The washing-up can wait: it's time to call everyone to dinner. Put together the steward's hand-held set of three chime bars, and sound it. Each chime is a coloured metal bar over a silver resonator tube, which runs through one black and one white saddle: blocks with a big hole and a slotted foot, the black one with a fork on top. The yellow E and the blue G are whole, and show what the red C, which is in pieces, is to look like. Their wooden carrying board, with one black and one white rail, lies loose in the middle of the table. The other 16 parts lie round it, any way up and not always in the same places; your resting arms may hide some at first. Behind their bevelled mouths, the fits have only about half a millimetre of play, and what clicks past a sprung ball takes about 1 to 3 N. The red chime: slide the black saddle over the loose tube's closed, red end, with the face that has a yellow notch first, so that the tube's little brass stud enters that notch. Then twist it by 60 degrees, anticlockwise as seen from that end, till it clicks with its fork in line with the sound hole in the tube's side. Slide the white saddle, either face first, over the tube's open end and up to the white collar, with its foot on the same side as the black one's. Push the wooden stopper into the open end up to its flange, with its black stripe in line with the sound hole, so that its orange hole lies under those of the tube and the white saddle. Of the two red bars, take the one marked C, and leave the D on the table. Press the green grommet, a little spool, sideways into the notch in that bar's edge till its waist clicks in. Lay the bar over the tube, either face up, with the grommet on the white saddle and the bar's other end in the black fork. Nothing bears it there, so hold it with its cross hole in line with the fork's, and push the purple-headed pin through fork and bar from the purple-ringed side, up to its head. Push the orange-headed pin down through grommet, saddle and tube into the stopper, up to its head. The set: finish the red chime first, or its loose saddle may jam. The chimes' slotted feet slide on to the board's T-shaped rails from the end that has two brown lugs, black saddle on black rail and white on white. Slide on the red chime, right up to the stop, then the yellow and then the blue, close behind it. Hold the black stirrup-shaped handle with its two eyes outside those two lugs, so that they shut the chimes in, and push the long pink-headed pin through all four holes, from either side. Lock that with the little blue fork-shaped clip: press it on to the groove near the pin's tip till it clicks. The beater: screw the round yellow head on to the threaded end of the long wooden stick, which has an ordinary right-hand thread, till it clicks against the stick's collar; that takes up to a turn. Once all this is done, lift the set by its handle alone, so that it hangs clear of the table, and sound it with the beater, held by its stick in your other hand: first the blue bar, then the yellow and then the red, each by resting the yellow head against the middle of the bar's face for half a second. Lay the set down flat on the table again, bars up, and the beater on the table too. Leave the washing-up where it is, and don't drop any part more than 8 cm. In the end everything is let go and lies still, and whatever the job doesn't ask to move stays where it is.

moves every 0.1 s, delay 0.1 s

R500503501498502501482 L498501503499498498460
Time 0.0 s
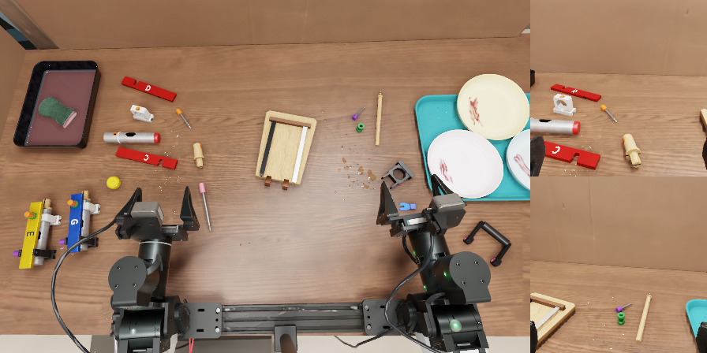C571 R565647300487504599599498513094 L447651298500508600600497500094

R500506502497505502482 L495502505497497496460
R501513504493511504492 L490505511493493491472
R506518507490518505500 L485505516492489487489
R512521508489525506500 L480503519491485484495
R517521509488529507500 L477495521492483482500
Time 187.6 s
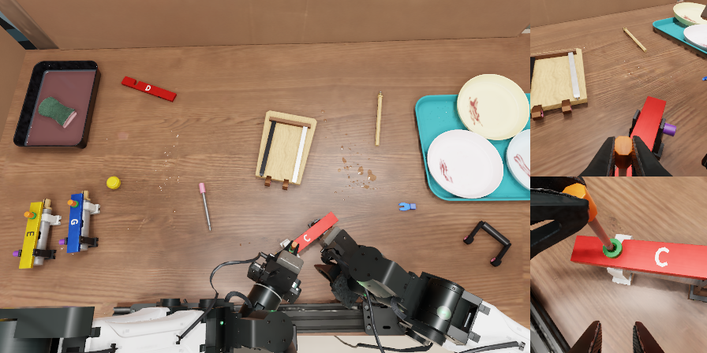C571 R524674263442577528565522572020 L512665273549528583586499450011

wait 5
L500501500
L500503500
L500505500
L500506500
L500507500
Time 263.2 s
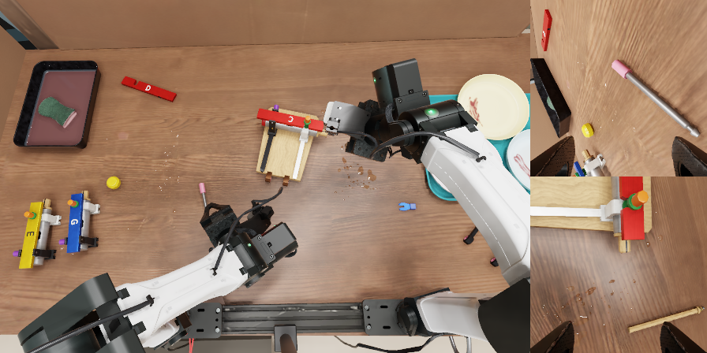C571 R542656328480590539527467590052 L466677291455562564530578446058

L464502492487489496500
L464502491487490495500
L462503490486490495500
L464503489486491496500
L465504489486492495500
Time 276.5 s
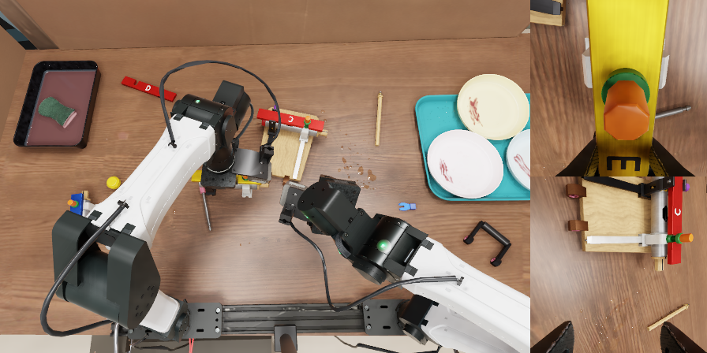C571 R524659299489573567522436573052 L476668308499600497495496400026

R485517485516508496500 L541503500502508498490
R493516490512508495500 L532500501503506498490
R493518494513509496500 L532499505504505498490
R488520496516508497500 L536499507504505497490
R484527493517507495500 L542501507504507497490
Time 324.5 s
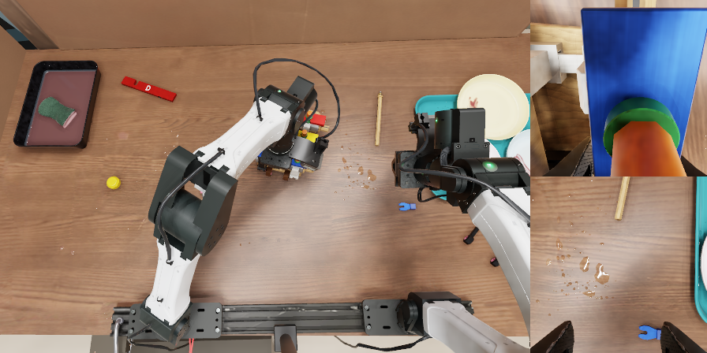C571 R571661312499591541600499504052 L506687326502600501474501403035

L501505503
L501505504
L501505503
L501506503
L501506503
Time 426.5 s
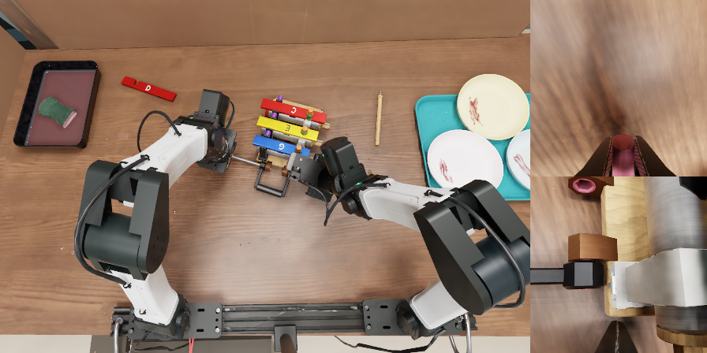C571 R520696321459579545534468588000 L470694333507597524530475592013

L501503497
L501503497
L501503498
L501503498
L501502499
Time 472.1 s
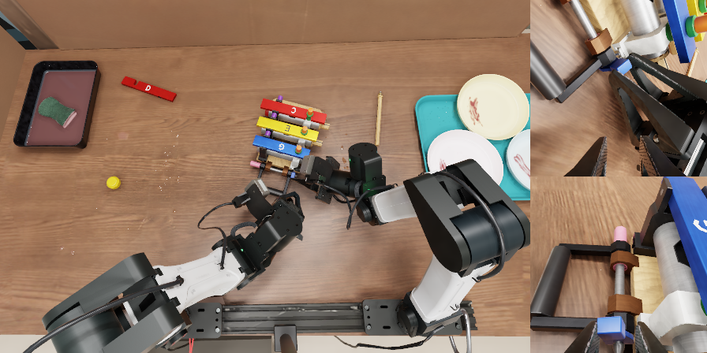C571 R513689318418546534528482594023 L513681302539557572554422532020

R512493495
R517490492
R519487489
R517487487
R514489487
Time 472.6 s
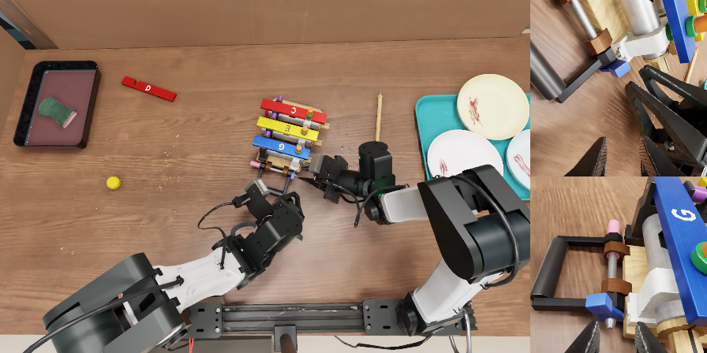C571 R518687317418546535530483594023 L513681302539557572554422532020

R511491488
R509493488
R508493488
R508494488
R508494488
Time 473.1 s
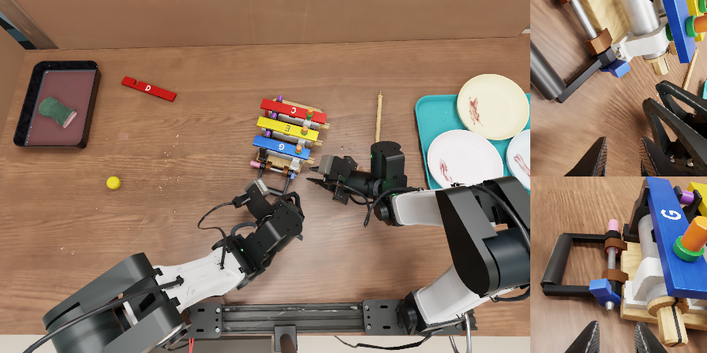C571 R523685316418545535529482594023 L513681302539557572554422532020

R507494489
R504495490
R502497491
R501499491
R502499491
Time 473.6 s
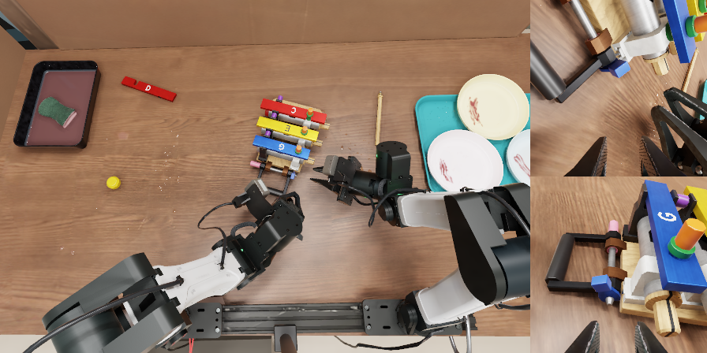C571 R524683315418545534529481594023 L513681302539557572554422532020

R501499493
R501498497
hold
hold
hold
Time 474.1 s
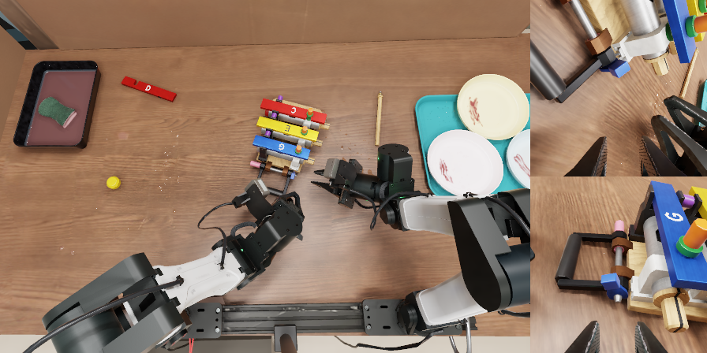C571 R525683313417545534528482594023 L513681302539557572554422532020

R503500502499503500522 L491500502498498500540
R506499504498506500522 L482501502495496500540
R510499508497510500511 L470499504492492499524
R514499512496514500500 L460499507490489498506
R516500515496516499500 L458499507490488497500
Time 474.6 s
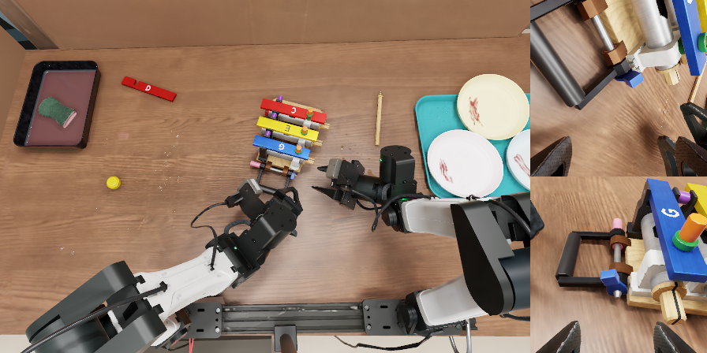C571 R526683313419545536532483593044 L507681302535562570554426539063

R517500516495518499500 L459499506490489496500
R518500517495519499500 L458501505489489497500
R520500517495520500500 L457501505489489497500
R516501514496516500500 L471501504492493497500
R516501514496517500500 L473499505492493497500
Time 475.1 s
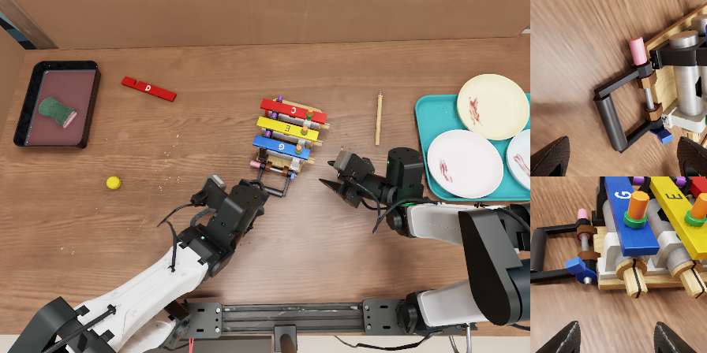C571 R532682317426548548548487587045 L488681304523572566545432558065

R517500515496518499500 L468499505491492498500
R520499517495520499500 L462494509491490497500
R517499515496516499500 L476488512496493496500
R518501514496517500500 L477485515497494496500
R519502515495518500500 L472486515495494497500
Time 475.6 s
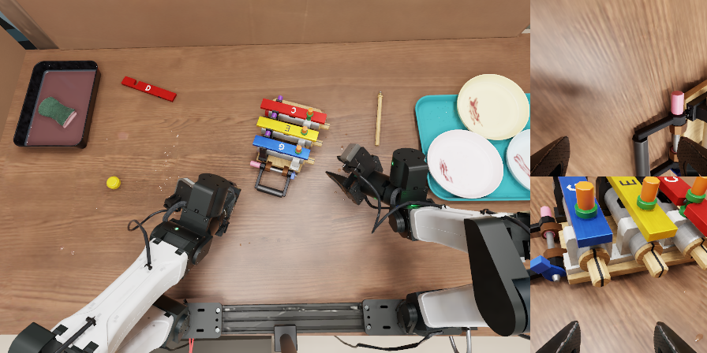C571 R536682321435550557562490578045 L473683303515581556535442574065

R521501516495520500500 L464486516494492498500
R517500514496516500500 L476486516497495498500
R518500514496517500500 L475488515496495498500
R520500515496518499500 L468492513493494499500
R522498517496520499500 L460492514492492499500
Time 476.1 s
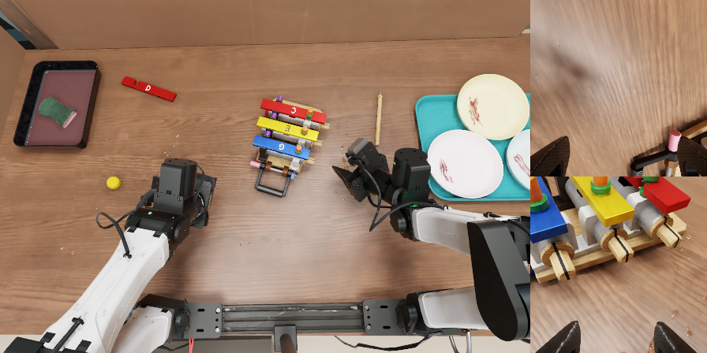C571 R542683324445554564574495567045 L460681305510587548523451584065

R519497516498517499500 L471492515495495499500
R519495518498518500500 L471491515495495499500
R520495520498519500500 L466493513494494499500
R521493522498520500500 L458493515493492500500
R517490522500517500500 L468493514495495500500
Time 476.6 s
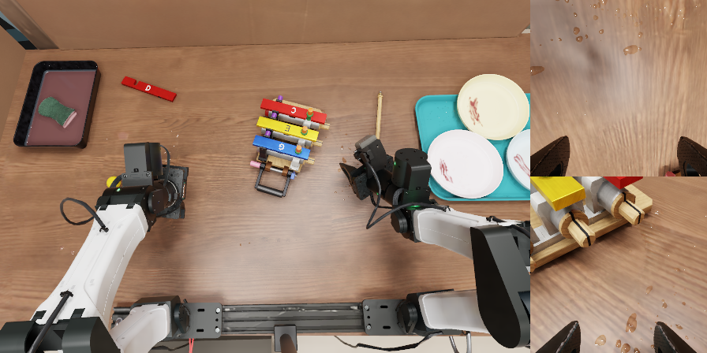C571 R547685325458559568584498554045 L445680307505593537511462592065

R517488523501517500500 L468493514495495500500
R518488524501518500500 L463494512493493500500
R520488525500520499500 L455494513492491501500
R517488523501517499500 L465495512494494501500
R517487523501517499500 L463495512494493501500
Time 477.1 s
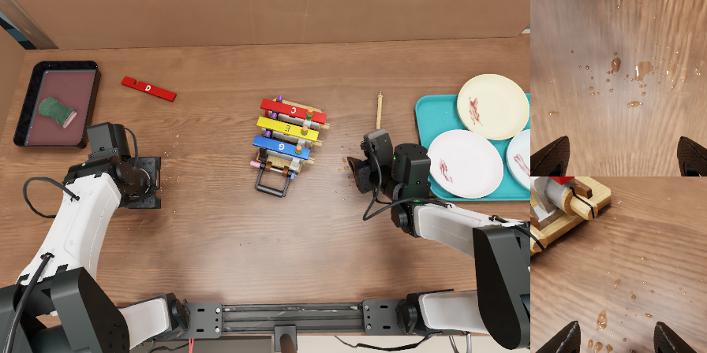C571 R553685329470563571592500538045 L432679309503596526499474596065

R517487523501518500500 L458496511492492501500
R519487524501519500500 L450496512491490502500
R516487521502516500500 L461497511494493503500
R516489521501517499500 L460497509493492503500
R518490521500518499500 L457498507491491502500
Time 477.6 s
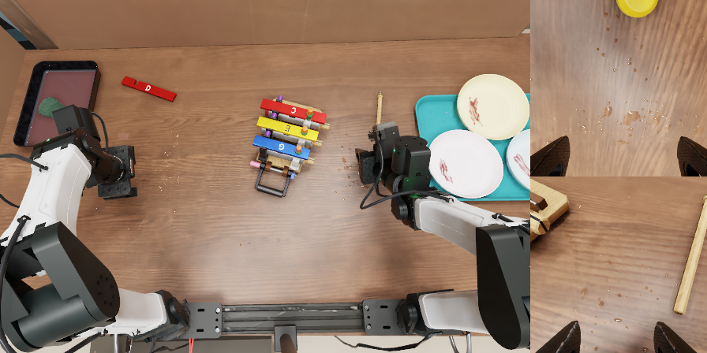C571 R558684332483566573597501523045 L418677312501599516487485598065

R521489524500521499500 L447499509490489502500
R516491521501517499500 L460500508493492502500
R519494521500519499500 L464507507494493503500
R521497521498520499500 L468512505494493502500
R520497521499519499500 L468515504494493502500
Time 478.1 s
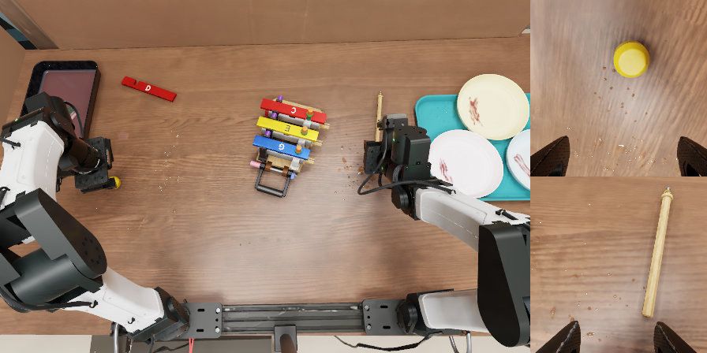C571 R564683336496569572600500505045 L405677314500600505477495597065

R518498524501517499500 L476515502495494502500
R516502523501514499500 L483512502497496502500
R515504521500512499500 L487510503499497502500
R514503519500511499500 L487510503499497502500
R512500517501510498500 L488509502499497502500
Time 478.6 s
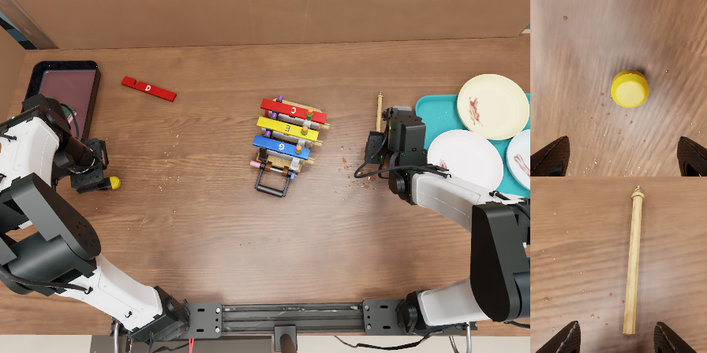C571 R568684341506571570600500492045 L401682314500600500474500597065

R510500517502508498500 L489509501499497502500
R509502517502507498500 L489507501499497501500
R508503517502506498500 L490507500499497501500
R508502518502505498500 L490507500498497501500
R508499518503505499500 L491507500498497501500
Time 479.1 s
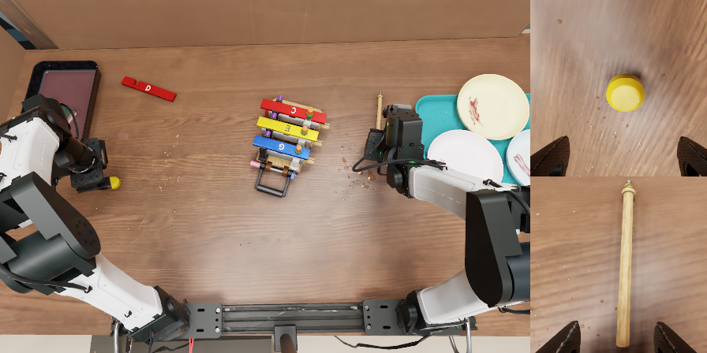C571 R569687343508573568599500488045 L400683315500600501474499596065

R507496516504505499500 L492505501
R506495514504504499500 L493500502
R505495514504504499500 L495497503
R505496513503504499500 L497498503
R504496513503504499500
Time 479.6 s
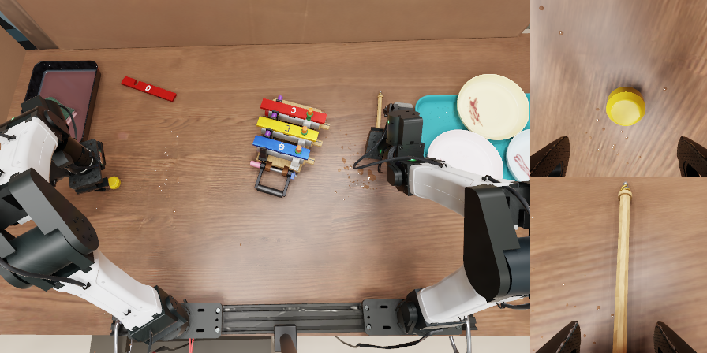C571 R570687345509572568599500487045 L398684315499600499471501596065

R504497510502504499500
R504498506502503499500
R502499503
hold
hold
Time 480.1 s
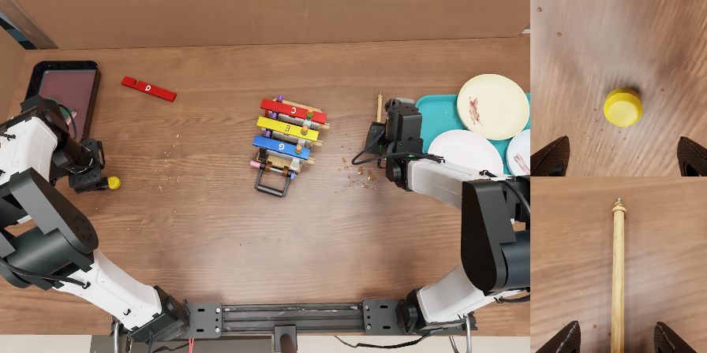C571 R571687347512571570599499484045 L398684315499600499471501596065

hold
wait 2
R500503504 L501509500
R500506508 L501518500
R501512513 L503527497499501500500
R502514514 L507532491496501498500
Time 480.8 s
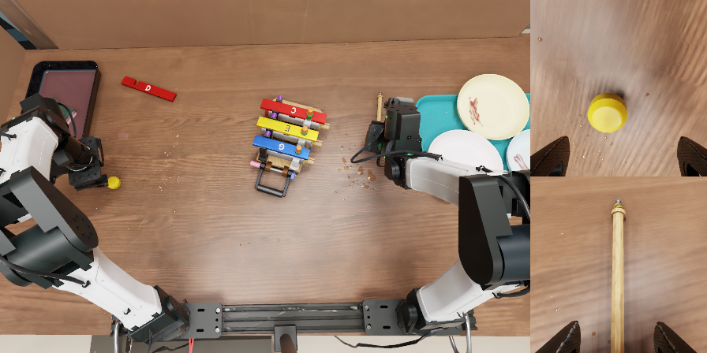C571 R571688349512570570599499483045 L396685318496600503471496596065

R503514513 L509532487494501497500
R502509508 L509525487495501498500
R501507508 L509519488496501498500
R501506508 L509516488496501498500
R501507508 L509516488496501498500
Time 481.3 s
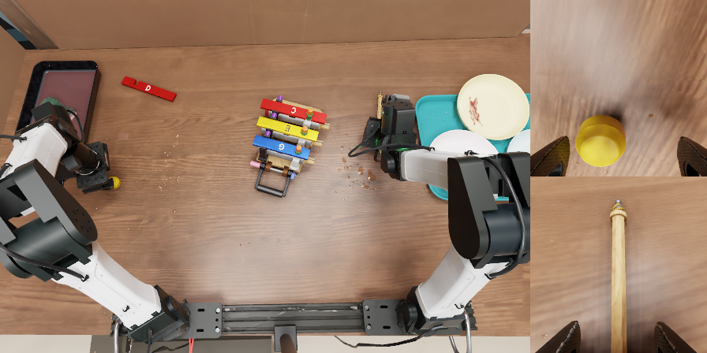C571 R572692354513570570598499483045 L396693318496600503471496596065

R501507506 L509516487495501498500
R501506505 L509515487495501498500
R501506505 L509513488496501498500
R501507505 L509511488496501498500
R500506504 L509510488496501497500
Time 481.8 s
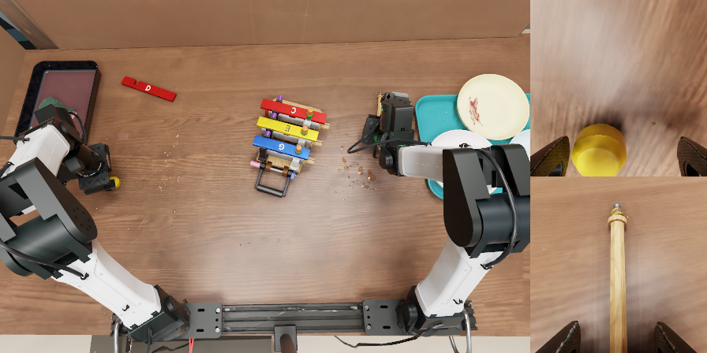C571 R572695357513570570598499482045 L396695318496600503471496596065

R500504502 L509510488496501497500
L509510488496501497500
L507508491497501498500
L505504495
L502501498
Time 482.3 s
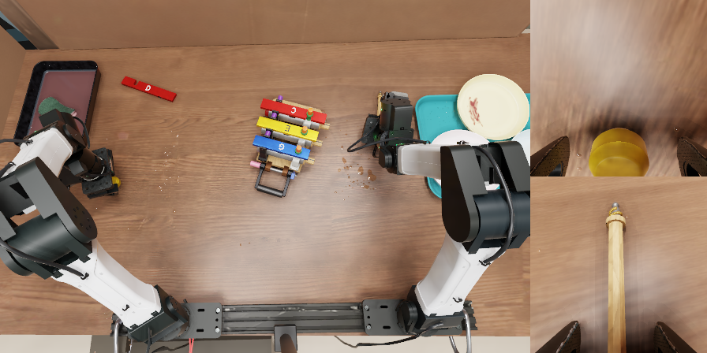C571 R573696358514570570598499482045 L398697315498600500471500596065

hold
hold
hold
hold
hold
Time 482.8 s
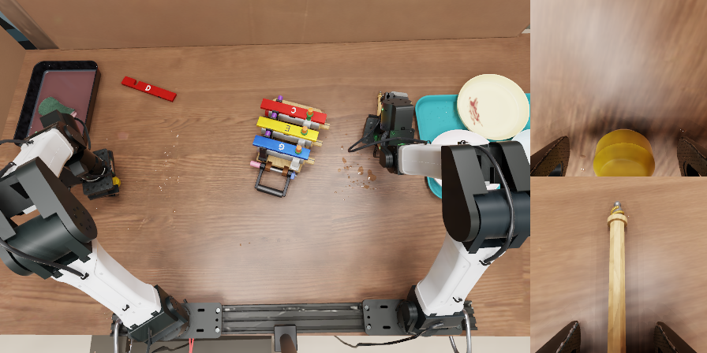C571 R573696358512570570599499483045 L398697315498600499471500596065

hold
hold
R500500500500500500460 L500499500500501500460
R500500500500500500460 L500500500500501500460
R500500499500500500480 L500500500500501500460
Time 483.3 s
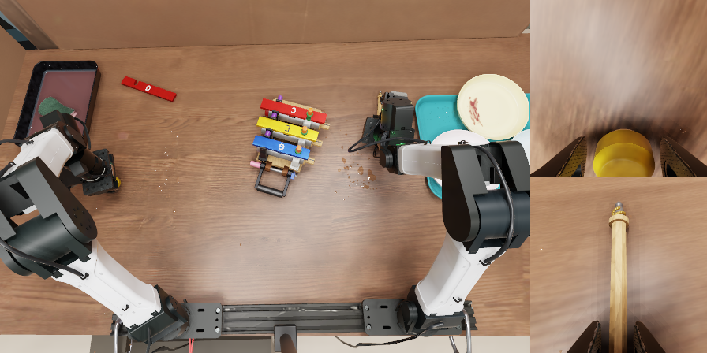C571 R572696358512570570599499484015 L398697315498600499471500596038

R500500499500500500492 L500499500500500500469
R500500499500500500492 L500500500500500500469
R500500499500500500492 L500500500500500500469
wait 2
R501494499 L501494499
R501488499 L501489499
R498478496 L506480499499499498490
R495467494501498500492 L510472501500498497490
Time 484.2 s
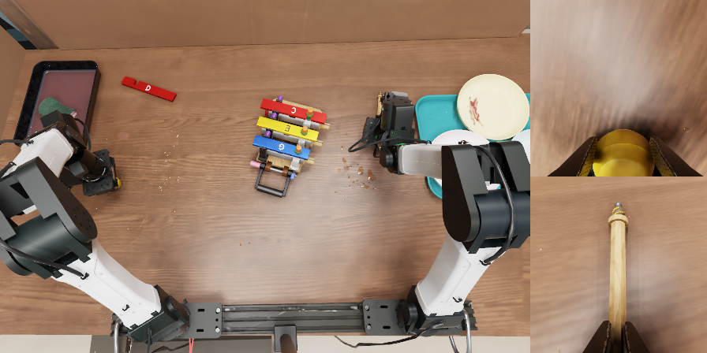C571 R573696357512571569599499484009 L399697313499600497472503596031

R488460491503494502492 L518468504500496495490
R482458487505490503492 L524466510502495494490
R476466478503487504492 L532468511502493491490
R473476470501485504492 L536472509501492489490
R475483471500486504492 L531475509501492490490
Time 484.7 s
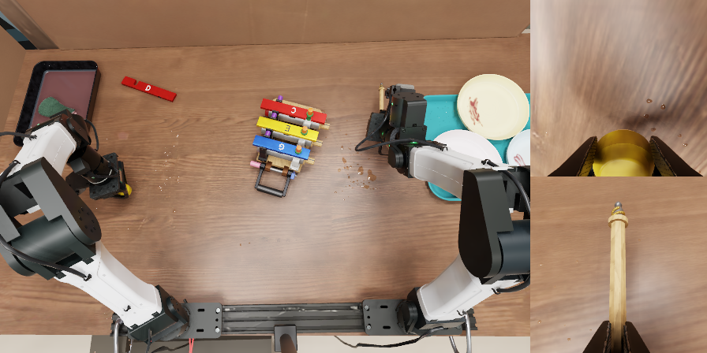C571 R570683354505568573600502491009 L410692307513598485471518594031

R471483469501484504492 L533476509501491490490
R467482467501482504492 L535475509500491489490
R466482466501481505492 L537476507499491489490
R464483465502480505492 L539476508499491488490
R464485463502479505492 L541477507499490488490
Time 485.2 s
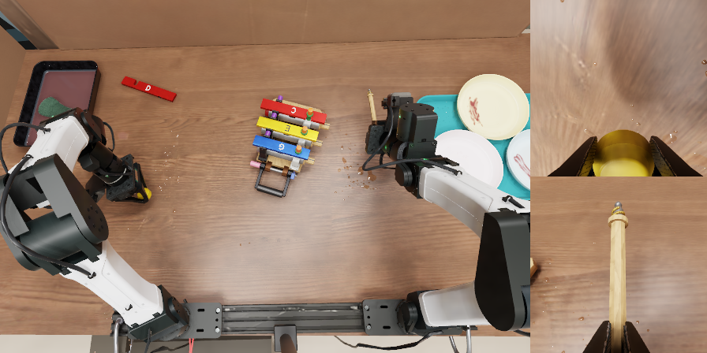C571 R562675345489566574599508508009 L424689303530592475470534589031

R464488462501480505492 L540478506499490488490
R464490462502479505492 L542478503497490487490
R463491461502479506493 L545478499495490486490
R465494462501479506493 L544480497495490486490
R464495462502479506492 L546481495494490485490
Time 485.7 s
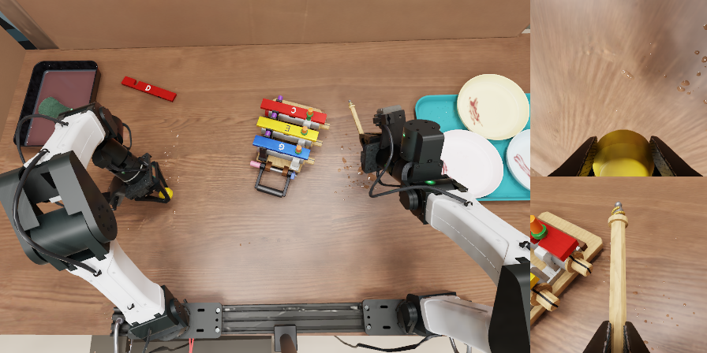C571 R551670333468561572594513530009 L440684302546584470470547583031

R464497460502479506492 L547480494494489484490
R465499460501480505492 L546480495494490485490
R466498462502479506493 L547479495493490484490
R466499462503479506493 L548479495493490484490
R467502461503480506492 L546479495493490484490
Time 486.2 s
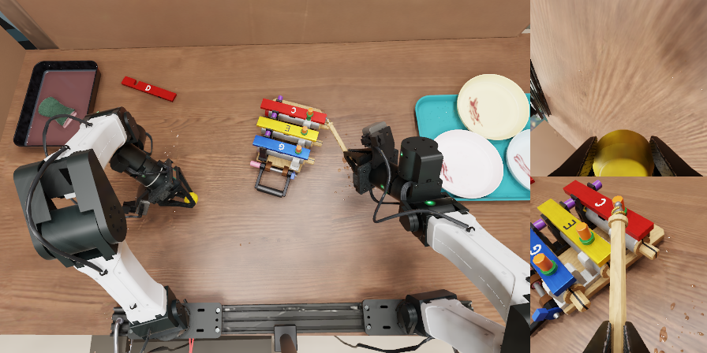C571 R541668322449556565584518551009 L456681298562570465474561575031

R466505459502479506493 L547479495492489484490
R467507459502479506492 L548478495492489483490
R469508460502480505493 L546478495492489484490
R469510458502479505493 L543481497493490485490
R468512456502479506492 L541483498495490487490
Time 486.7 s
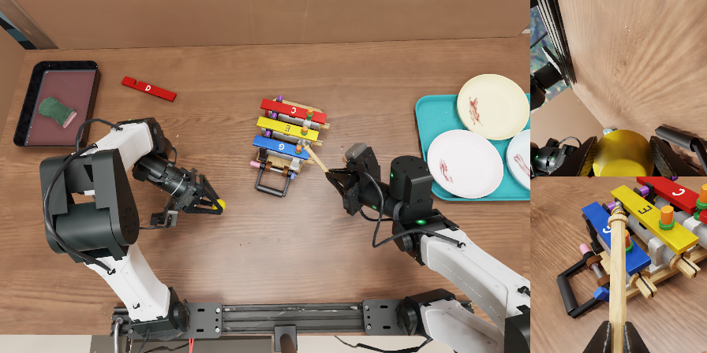C571 R530670310432549554569520569009 L473677293576552462481574565031

R471514459501480505493 L536485500496491489490
R472521457498480505493 L527486500497493492490
R472524456498480504493 L520488502498493494490
R474525456498481504493 L516490502499494496490
R477525458497483503492 L511490503499495497490
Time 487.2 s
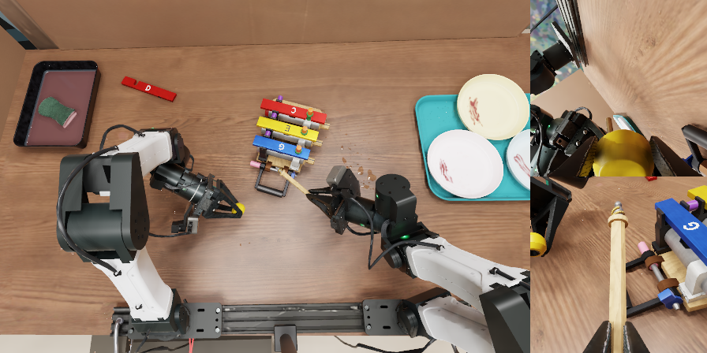C571 R518673299417540540550518585009 L484677290583543464485578561031

R482524463496485502492 L508489503499496498490
R485522466496487502493 L505490504499497498490
R488518470496489501492 L505490503500497498490
R491517472495490501492 L505490504500497498490
R494512477496493500492 L505490503500497498490
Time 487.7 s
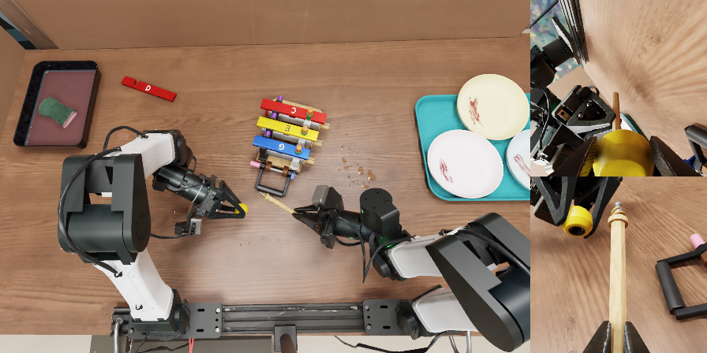C571 R511680291411536527535518592009 L485676290584542465485579560031

R495511479496494500492 L504492503
R495510479497494500492 L502495502
R495511480496494500492 L501498501
R496512479495494500492
R496510480496494500492
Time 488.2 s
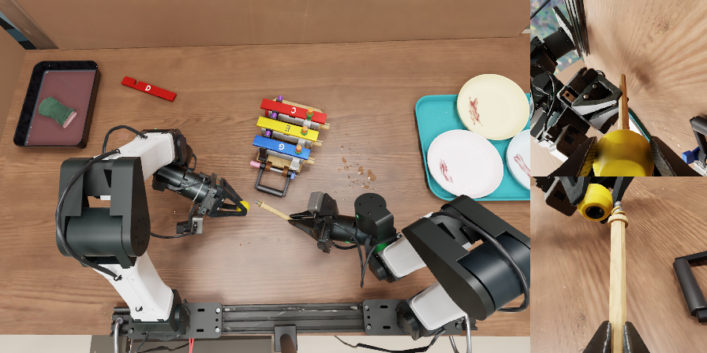C571 R509682288409534523531518594009 L486674291585541467485579559031

R497509481496494500492
R498507483496495500493
R499505485496496499493
R499504485496497499493
R499503486496497499492
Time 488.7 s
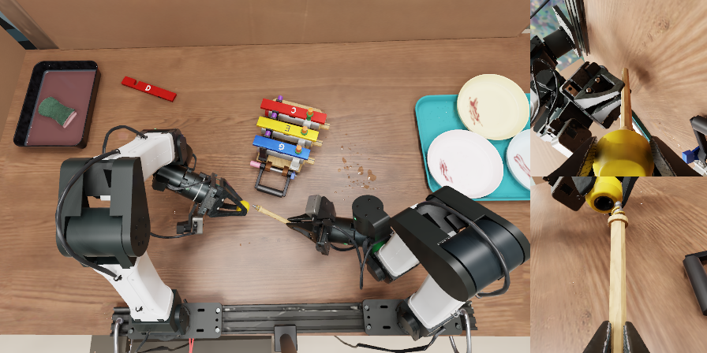C571 R508684286408534521528518594009 L486674291585541467485579559031

R500503487496497499493
R500502490497498500493
R500499494
R499498497
R499498499
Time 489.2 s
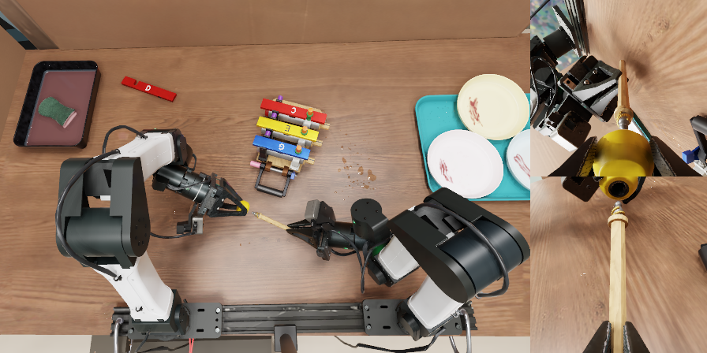C571 R508685283408535517526521594009 L486674291585541467485579559031

R500498500
R500498500
R500498501
hold
hold
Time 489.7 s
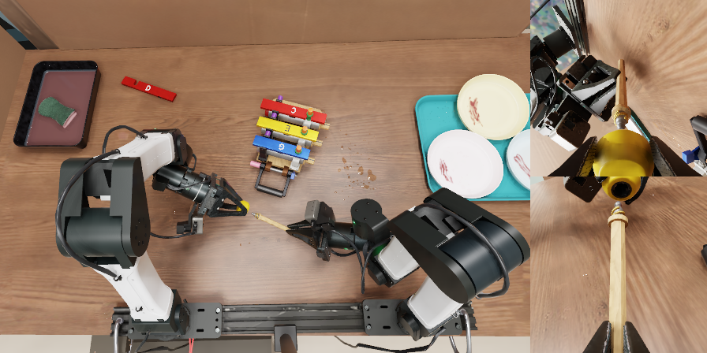C571 R508685282408535517525522594009 L486674291585541467485579559031

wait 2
L502501498
L505502497500499499490
L507503496
L507503496499498497490
L505501498498498498490
L503499500498498498490
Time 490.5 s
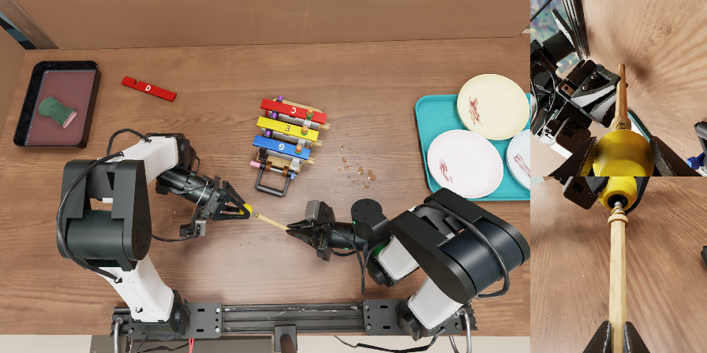C571 R508685283408535517525521594009 L488675290585541467486578560031

L502499501
L502500502
L502500501
L502500501
hold
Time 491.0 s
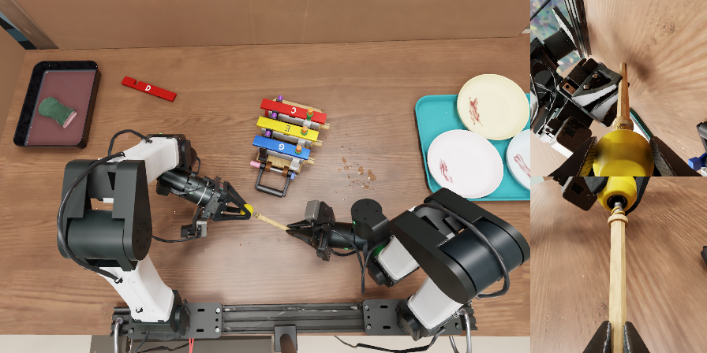C571 R508685283408535517525521594009 L488675290586540467486579560031

hold
hold
L502502499
L503502499
L504502498
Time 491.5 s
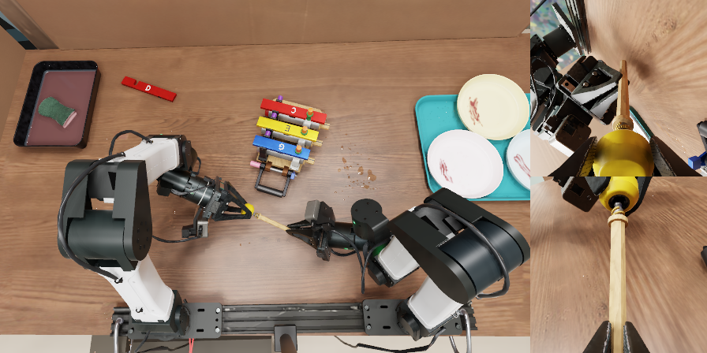C571 R508685283408535517525521594009 L489675290586539468486579560031

L505502498
L505502498
L505501498
L504501498
L503501498
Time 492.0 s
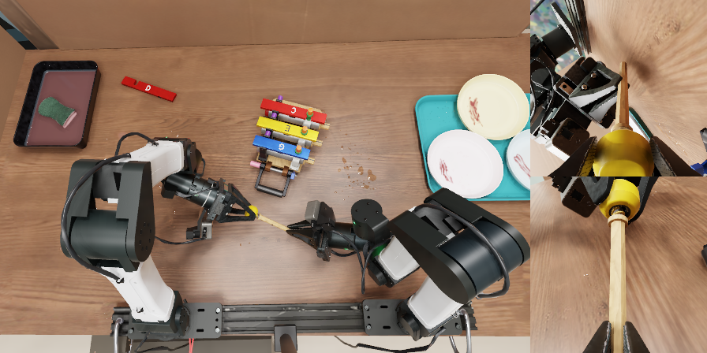C571 R508685282408535517525522594009 L491676289586539468486580559031

hold
hold
hold
hold
hold
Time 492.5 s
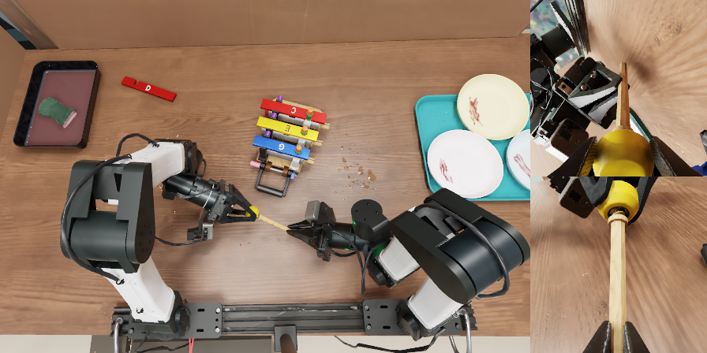C571 R508685282408535517526522594009 L491677289587539468486580558031

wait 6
L500500500
hold
hold
hold
L500500500517507494507
L500500500533515488500
L500500500547521484500
L500500500554524481500
